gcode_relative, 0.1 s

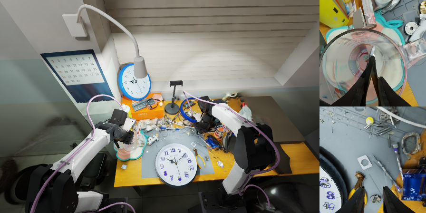R 321 -232 112, 0 8 -100, 34 -94 -7, 19. L 307 179 135, 35 -16 -92, -42 -91 -1, 14. Camera -66 27 822, 65 -4 -76, -6 -100 0

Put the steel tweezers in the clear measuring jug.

T1 G91 G1 X0.9 Y-8.6 Z-8.2 A-1.1 B-1.5 C3.2 S18.3
T2 G91 G1 X0.6 Y-0.2 Z1.4 A-0.1 B-0.2 C0.0 S9.9
